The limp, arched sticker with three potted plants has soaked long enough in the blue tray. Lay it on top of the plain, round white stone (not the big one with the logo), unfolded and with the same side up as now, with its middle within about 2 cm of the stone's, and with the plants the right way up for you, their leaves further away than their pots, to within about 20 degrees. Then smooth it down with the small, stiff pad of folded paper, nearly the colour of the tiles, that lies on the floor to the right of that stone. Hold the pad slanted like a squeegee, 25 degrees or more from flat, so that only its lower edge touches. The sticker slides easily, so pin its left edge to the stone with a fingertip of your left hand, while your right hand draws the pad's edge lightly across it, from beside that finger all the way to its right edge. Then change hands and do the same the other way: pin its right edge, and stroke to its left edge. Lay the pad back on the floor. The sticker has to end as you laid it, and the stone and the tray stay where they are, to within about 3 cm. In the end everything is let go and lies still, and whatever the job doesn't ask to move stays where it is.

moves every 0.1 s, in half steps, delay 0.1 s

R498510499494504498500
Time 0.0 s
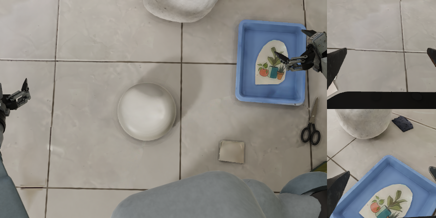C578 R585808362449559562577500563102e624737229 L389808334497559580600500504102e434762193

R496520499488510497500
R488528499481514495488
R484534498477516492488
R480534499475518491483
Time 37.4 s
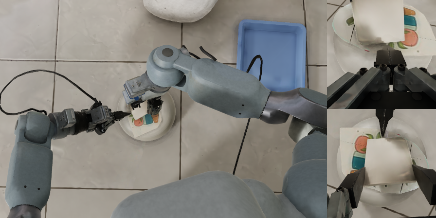C578 R484834320478597490457499590063e582750292 L473842315580554525530500405000e421759218

hold
hold
hold
hold
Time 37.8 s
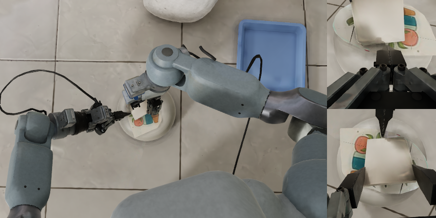C578 R484833320478597490457500590063e582750292 L473842315580554525530500405000e421759218

R504504499 L499502502
R506504502
R515504504501500496490
R527502509
R540502513503500495490
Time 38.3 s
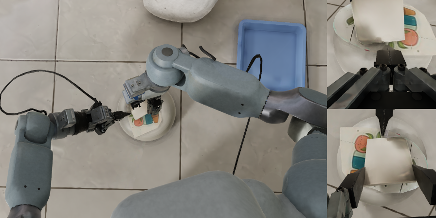C578 R485834320479597490457500590063e583749292 L473842315580554525530500405000e421759218

R544504514504500493490
R544504514504500493490
R545504512502500494490
R546504512502500494490e521498491
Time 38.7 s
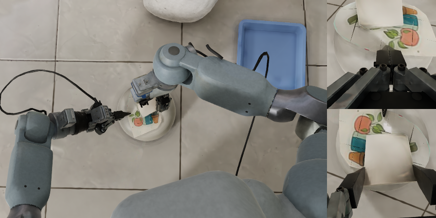C578 R492834322482598492457500590063e586748293 L473842315580554525530500405000e421759218

R544504514504500493490e519498491
R543506511503502495490
R543506509502502494490
R545506510502500492490
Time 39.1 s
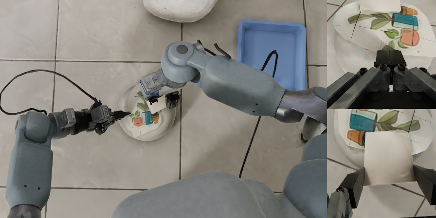C578 R501834325486599494458499591063e591746292 L473842315580554525530500405000e421759218

R543506511502500492490
R541508511502500494490
R539508510503500495490
R529486508 Le489496501
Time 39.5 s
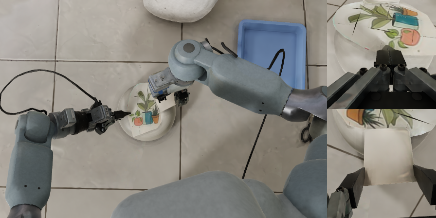C578 R508835328490599496458500591063e594745292 L473842315580554525530500405000e421759218

R518468501499500502490 Le489494501
R495470495494502515490 L502484499
R483482495491504527490 L502466499
R478496488488506530490 L506460502502500499514
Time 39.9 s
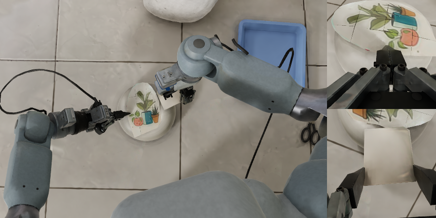C578 R508830327481598492459499591063e599744289 L473840315580555525530500405000e420758217

R477500486488508530490 L509462504503500497513
R476500488488508530490 L514468504501500498535
R479502486488508530490 L514472504501500498528
R478502488488510530490 L517472505502500499540
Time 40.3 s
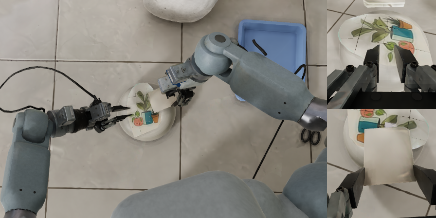C578 R502830324461591486462498593063e602746283 L474835316580554525530500405027e418758215

R478502488486508529490 L515472504502500499529
R480502489488508530490 L519474505502500499540
R478502490489508528490 L521476507501500498533
R483504487490506522490 L529484508501500498522
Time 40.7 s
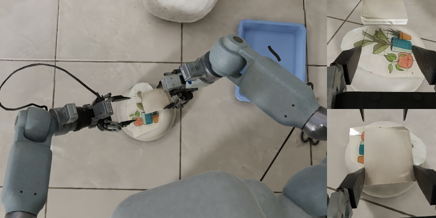C578 R496829322441579481467499595063e603748277 L477831317580554526531500405075e418758214

R483502494491506518490 L537490510502500499508
R493502496496504509490 L541494509
L536498505
L528498503
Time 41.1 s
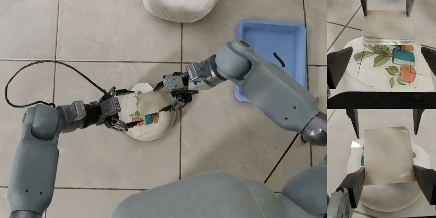C578 R494830320433572479470500595063e603750274 L482830319580554527531501405089e420758214

L518498503
L515498504
L517498505
L519498505
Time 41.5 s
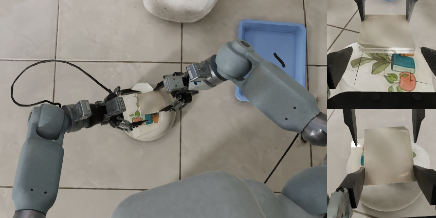C578 R494830320433572479471500596063e603750273 L485831319580554526531501405089e422759215

L519498507
L517496506
L512496503
L508496502
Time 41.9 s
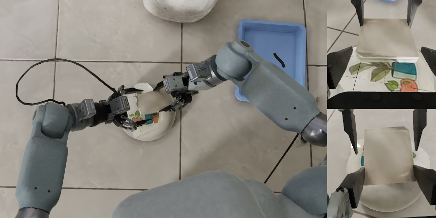C578 R494829320433571479471500596063e603750273 L488831320580554526531501405089e423760216

L506494502
L506494502
L504496501
L506496502
L503496503
L501496502
hold
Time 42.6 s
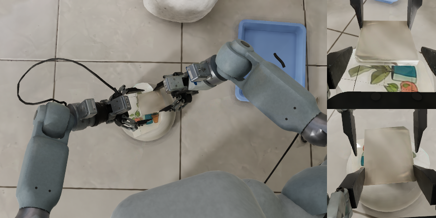C578 R494829320433571479471500596063e603750273 L489831320580554526531501405089e423760216

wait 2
L498496499496500507500
L496494501494500515500
L499488504495502519500
L501488502497502520500
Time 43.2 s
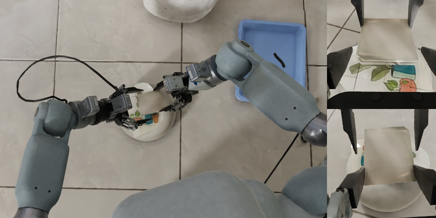C578 R494829320433571479471500596063e603750273 L487831320575562524531500405089e421759216

L503488503499502510460
L502494499499500502460
L499500498500500500460
L500502500500500500460
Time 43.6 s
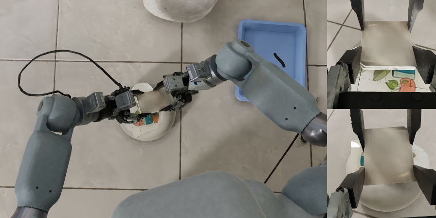C578 R494829320433571480471500596063e603750273 L488829321572565523530501405060e420759216

L501502498500500500460
L501502498500500500460
hold
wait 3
R500500500500500500519
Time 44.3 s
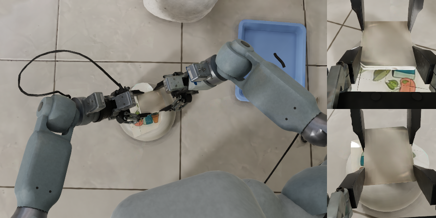C578 R494829320433571480471500596063e603750273 L488829320572565523530501405060e420759216

R500500500500500500519
R500500500500500500516
R499500502500500500505
hold
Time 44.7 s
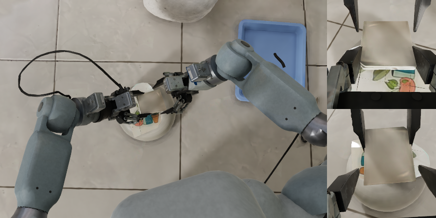C578 R494829320433571479470500596080e603750273 L488829320572565523530501405060e420759216

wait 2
R521498507
R540496513
R545502518498500506485 L494500498496500507490
R536508512497500512485 L490500497494500517490
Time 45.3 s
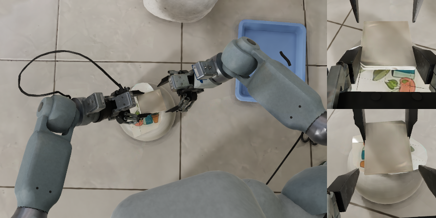C578 R498829322432570479470500595078e605749273 L487830320571566523530500405060e420758216

R517516505495502513469 L490492499493502525490
R499518498494502515477 L488488499494502530490
R483518494494502517467 L488488499493502533490
R483518494492502516478 L488490497491502533490
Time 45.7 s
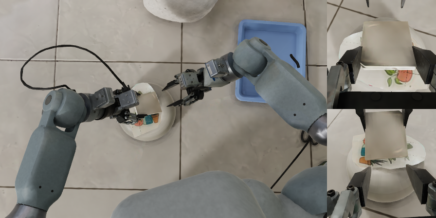C578 R500831322425562477470499595045e604750273 L484830319557580518531500405060e418757219

R486518496494500515471 L490486497491504533490
R488518499495500513481 L486488496491502533490
R487514501496502507485 L490488499494502530490
R489514501499502502494 L496492501495504526490
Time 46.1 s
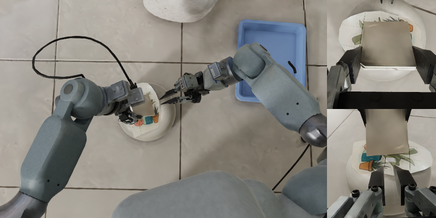C578 R497834321419553474470500595012e599753273 L480830317536593512531500405060e416755226

R488510499 L498494501495504519490
R488510497499500502493 L503498503497502512490e525510517
R488510497499500502494 L505502503497500510490e538520504
R488510499 L510508501497500505490
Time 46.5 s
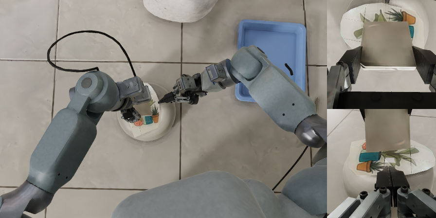C578 R495836320418552475470500596001e597754273 L479829318523597508530501404060e418755232

R492508500 L508506500
R494502500
Le509504498
Le509504498
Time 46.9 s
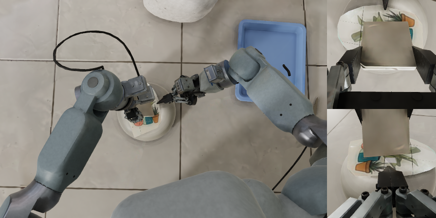C578 R494837320418552475471500596000e596754273 L480830318521597507530501404060e422757232

hold
hold
hold
hold
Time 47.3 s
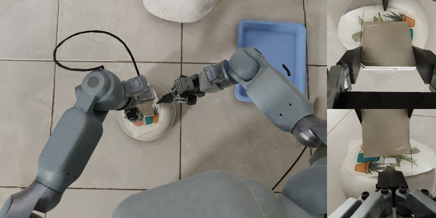C578 R494837320418552475471500596000e596754273 L481830318522597507530500404060e423757232

hold
hold
hold
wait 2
R501506498
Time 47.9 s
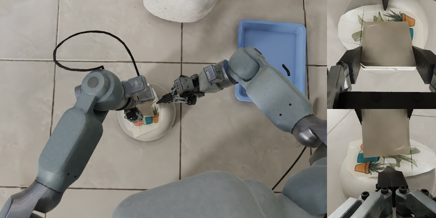C578 R494837320418552475471500596000e596754273 L480830318521597507530500404060e423757232

R500512494
R500510494
R501512496
R502516499
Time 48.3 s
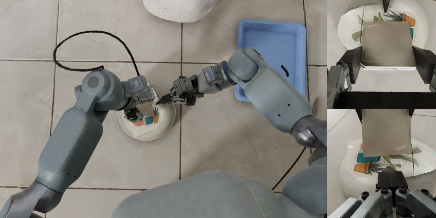C578 R493839320418552475470500596000e595755273 L480830318521597507530500404060e423757232

R502514499
R502508501
R502506501
R502508501
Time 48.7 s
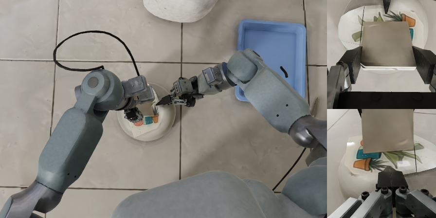C578 R493841320418552475470500596000e594755273 L480830318521597507530500404060e423757232

R502510501
R500500500
R500500500
hold
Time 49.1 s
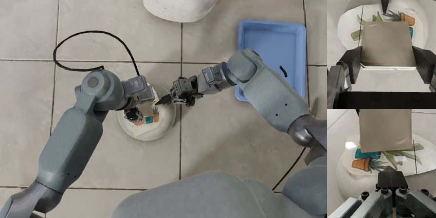C578 R493841320418552475471500596000e593755273 L480830318521597507530500404060e423757232

hold
R502504501
R502504499
R502502499
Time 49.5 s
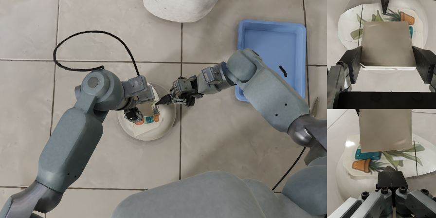C578 R493841320418552475471500596000e593755273 L480830318521597507530500404060e423757232

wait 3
L502504499
L503508497501500496490
L503512497
L499516498
L498512499
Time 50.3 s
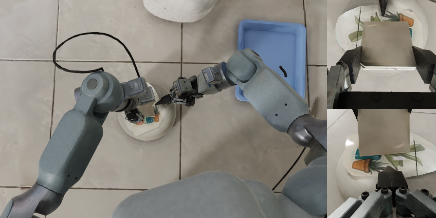C578 R493841320418552475471500596000e593755273 L481831317523597508529501404060e423758230

L500508500
L500506500
L500506500
L498508499
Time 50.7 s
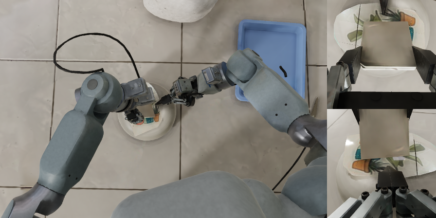C578 R493841320418552475471500596000e593755273 L481833317523597508529501404060e424758230

L500508500e510506492
L501506498e510506492
L501506498
L498506499
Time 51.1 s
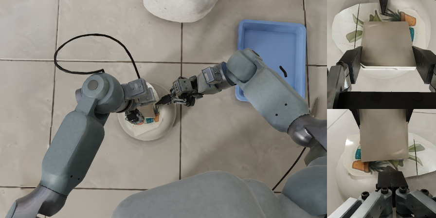C578 R493841320418552475471500596000e593755273 L481834317523597508529500404060e425759230

L498508499
L500508500
L500508500
L500500500
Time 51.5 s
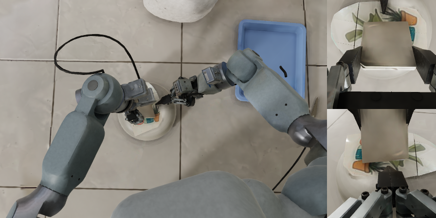C578 R493841320418552475471500596000e593755273 L481835318523597508529501404060e426759229

L500500500
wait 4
R499502502
R499504502
hold
hold
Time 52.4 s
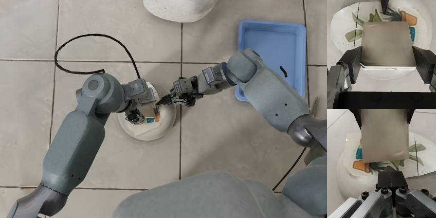C578 R493841320418552475470500596000e593755273 L481835318523597508529500404060e426759230

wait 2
L498502499
L496502499
L486502496499500504490
L477502492
L468502489498500506490
L462504488498500508490
L459506489498500508490
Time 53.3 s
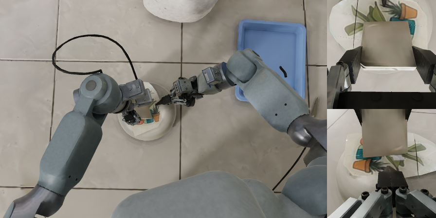C578 R493841320418551475470500595000e593755273 L477835316521598507529500404060e423758229

L457506489498500508490
L457504489498500508490
L461504490500500506490
L463504490500500506490e491498485
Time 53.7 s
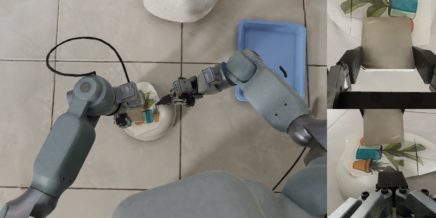C578 R493841320418551475470500595000e593755273 L471836314517598505529500404060e421757228

L464506488498500506490
L466508487498498506490
L464508488498498506490
L464510487498500506490
